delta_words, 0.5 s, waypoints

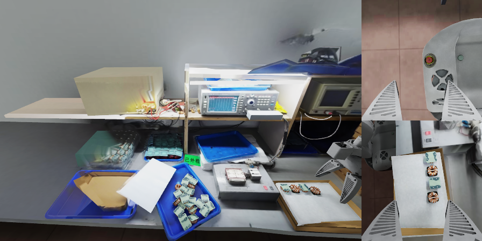R 627 546 395, -17 98 -5, 12 7 99, 118. L -247 905 42, -5 99 10, 100 6 -7, 119. Base. Camera 676, 0 49 87, 100 0 0

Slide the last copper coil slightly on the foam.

R left 6 down 12 near 16 tipnear 2 ccw 2 tipright 4 open 2 L tipaway 0 B500500500
